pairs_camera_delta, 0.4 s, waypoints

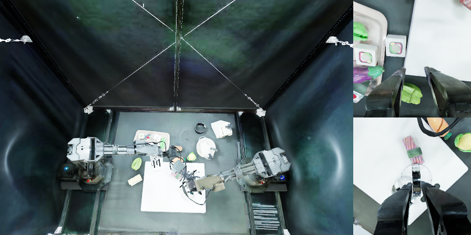R 44 319 1041, -23 17 96, 72 -63 29, 12. L -122 252 1164, -4 43 90, 19 89 -42, 26. Camera 1240, 2 -43 -90

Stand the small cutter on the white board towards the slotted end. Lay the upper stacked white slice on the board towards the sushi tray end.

R: position x=+0 y=+0 z=-1 rotation rx=+0.0 ry=-0.3 rz=+0.1 grip=-12 | L: grip=+2
